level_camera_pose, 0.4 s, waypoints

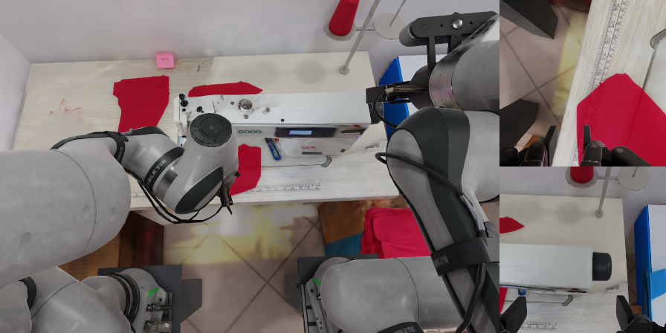R 285 497 322, -1 88 48, 100 -4 8, 89. L -69 792 211, -3 100 -2, -29 1 96, 30. Camera 896, 1 94 33, 100 -1 0
R571624331499588548600496508089 L483698303497600498471501596030

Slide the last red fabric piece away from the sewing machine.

L488698307500600500471500596030
